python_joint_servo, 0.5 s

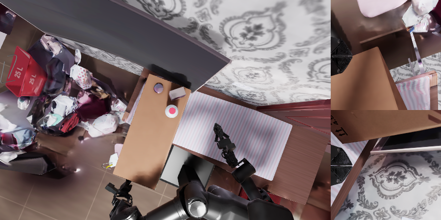R joints 0 -17 53 -116 -11 31 -16, 357 142 287, 70 59 -41, 65 -76 1, 0. L joints 79 36 1 -64 116 -3 -51, -217 550 151, 57 9 -82, 79 -32 52, 0. Camera 270 483 1433, 4 2 -100, 40 -91 0
right.servo_j([0.000, -0.303, 0.930, -2.019, -0.198, 0.539, -0.282])
right.gripper.move(0.000)
left.servo_j([1.380, 0.635, 0.016, -1.109, 2.029, -0.047, -0.890])
left.gripper.move(0.000)

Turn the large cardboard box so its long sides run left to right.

right.servo_j([-0.049, -0.299, 1.033, -1.976, -0.159, 0.465, -0.272])
left.servo_j([1.359, 0.803, 0.129, -0.870, 2.177, 0.349, -0.969])
